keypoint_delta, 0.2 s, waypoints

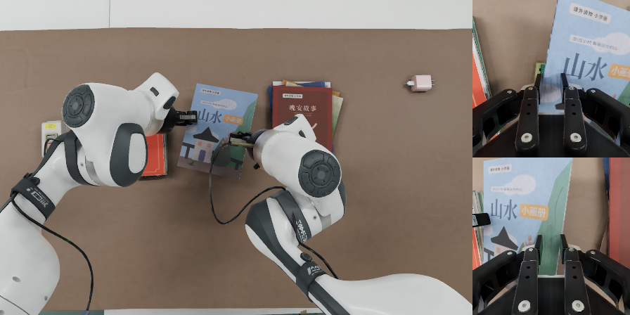R 25 756 137, -30 89 34, 94 34 -7, 26. L -122 777 182, 37 92 14, 93 -37 -3, 26. Camera 861, 0 99 11, 100 0 0

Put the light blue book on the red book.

R435505509489491504487495508 L491489477514491503507499503
